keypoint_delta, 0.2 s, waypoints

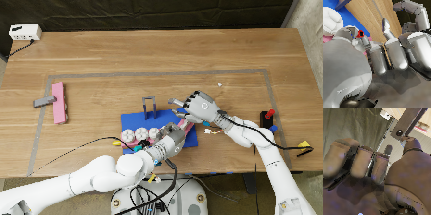R 39 872 409, -70 57 43, 34 79 -51, 22, tips -62 -148 226, -58 -179 227, -31 -146 129, -10 -149 126, 9 -156 117. L 15 912 330, -24 50 83, 95 -4 30, 10, tips -46 155 214, -47 175 217, -20 149 122, 1 151 118, 20 157 110. Camera 1036, 0 91 42, 100 0 0

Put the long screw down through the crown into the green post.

R506497499504504506508509499t500499500i500501500r500500500 L500501500512499504487500496t500500500
